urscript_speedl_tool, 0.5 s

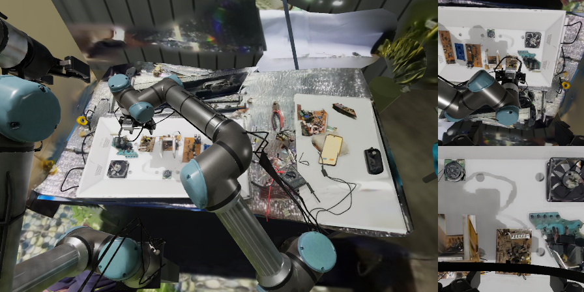R -359 892 624, -2 100 0, -100 -2 3, 87. L -371 409 448, 0 87 49, -100 2 -4, 88. Camera 1002, 0 85 53, 100 0 0

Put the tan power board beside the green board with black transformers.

speedl(in_tool([0.000, 0.001, -0.002, 0.00, 0.00, 0.00]), a=5) # right
rq_move(1) # right
speedl(in_tool([0.000, 0.000, 0.000, 0.00, 0.00, 0.00]), a=5) # left
rq_move(0) # left
